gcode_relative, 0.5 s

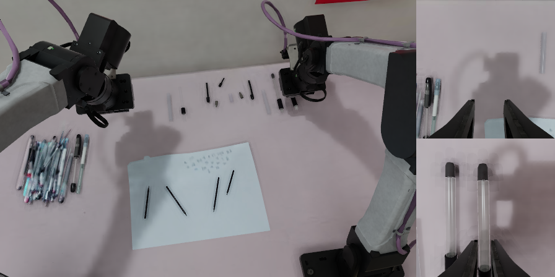R 439 -300 33, 33 -4 -94, 2 -100 4, 11. L 376 134 155, 42 1 -91, 2 -100 0, 24. Camera 2 -5 709, 43 -7 -90, -13 -99 2

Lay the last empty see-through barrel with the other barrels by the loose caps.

T1 G91 G1 X-17.4 Y-0.5 Z18.8 A0.1 B1.8 C0.2 S24.6
T2 G91 G1 X-20.8 Y65.0 Z35.5 A-0.8 B-1.7 C1.2 S25.2
